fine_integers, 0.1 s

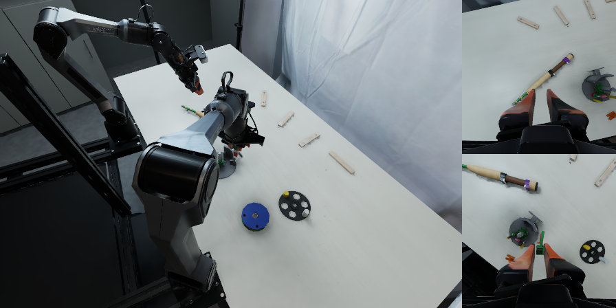R 271 -59 153, 19 17 -97, 64 -77 -1, 12. L 292 228 171, 42 -9 -90, -24 -97 -1, 18. Camera 14 -423 688, 33 51 -79, 84 -54 1
27150,-5880,15290,-28440,-10285,-3619,1235,29229,22760,17150,30059,-3634,6754,1818

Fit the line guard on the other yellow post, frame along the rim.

25158,-3249,15073,-27617,-11554,-4001,0,29226,22761,17146,30065,-3636,6741,1748
